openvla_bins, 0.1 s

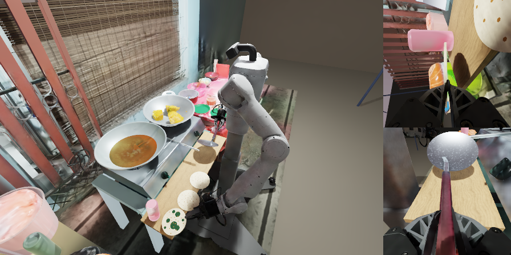R 198 12 1347, -30 88 -38, -94 -19 30, 20. L -31 425 822, -95 32 -2, 24 72 65, 4. Camera 1103, 0 -78 -62

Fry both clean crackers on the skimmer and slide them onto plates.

127 128 127 128 128 128 0 128 128 128 128 128 128 0
